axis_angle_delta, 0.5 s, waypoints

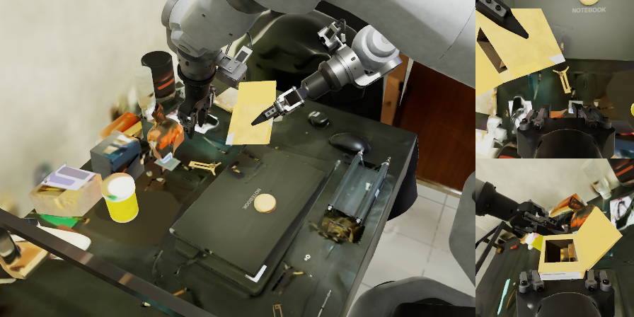R 495 -14 131, 60 65 -47, 24 -71 -66, 64. L 611 51 112, 19 -14 -97, 2 99 -14, 39. Camera 159 675 771, 35 -63 -70, -87 -49 0

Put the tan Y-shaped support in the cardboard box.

right position: 0.1 0.0 0.0; rotation: 0.87 0.48 -0.14 0.3; gripper: 2.4
left position: 1.2 0.2 -5.4; rotation: 0.41 0.47 0.78 18.3; gripper: 3.9
